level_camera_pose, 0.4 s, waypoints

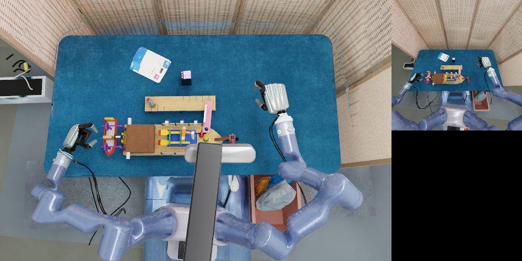R 229 1092 321, -63 74 22, -18 -42 89, 30, tips -34 83 131, -32 135 132, -28 83 92, -42 84 79, -72 98 93. L -434 1285 193, 92 40 3, -4 1 100, 27, tips 17 82 123, 14 131 126, 15 85 84, 29 85 71, 58 99 87. Camera 1422, 0 99 17, 100 0 0
R557773330437574522482458589030t500500500i500500500m500500500r500500500l500500500 L391821298592540503496501600027t500500500i500500500m500500500r500500500l500500500

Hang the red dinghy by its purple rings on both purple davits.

R557773330437574522482458589033 L396807296575565513504476597032
